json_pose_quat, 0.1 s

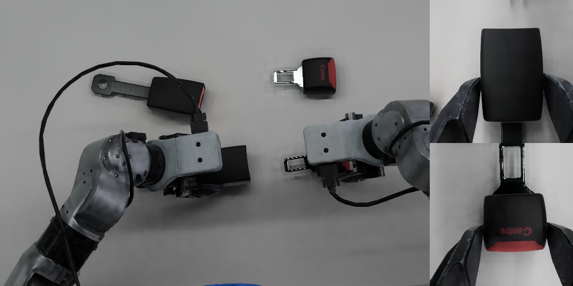R 244 -172 29, 0 34 -94, 100 2 0, 51. L 246 -4 31, 1 -71 -70, -100 -2 1, 49. Camera 88 10 964, 20 -2 -98, -10 -100 0
{"right": {"position": [0.244, -0.172, 0.029], "rotation": [0.122, -0.691, -0.702, -0.121], "gripper": 0.051}, "left": {"position": [0.246, -0.004, 0.031], "rotation": [0.272, 0.659, -0.646, 0.272], "gripper": 0.049}}

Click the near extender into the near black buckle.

{"right": {"position": [0.244, -0.168, 0.027], "rotation": [0.123, -0.696, -0.697, -0.124], "gripper": 0.034}, "left": {"position": [0.245, -0.010, 0.029], "rotation": [0.274, 0.653, -0.652, 0.270], "gripper": 0.034}}
